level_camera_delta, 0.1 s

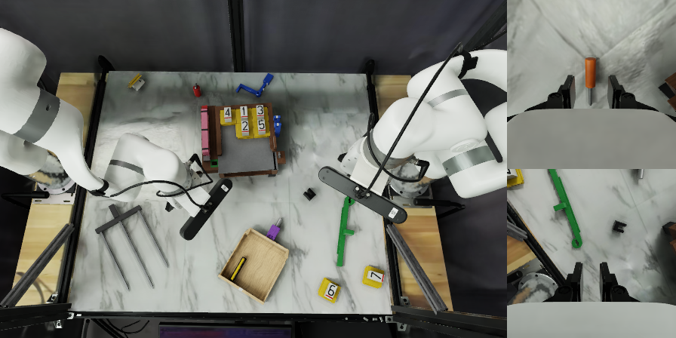R 239 747 241, 0 100 0, -86 0 50, 17. L -186 935 245, 2 100 -1, 62 -1 78, 39. Camera 991, 0 94 33, 100 0 0

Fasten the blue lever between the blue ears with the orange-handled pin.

R500500500500500500501 L499522499500500501499
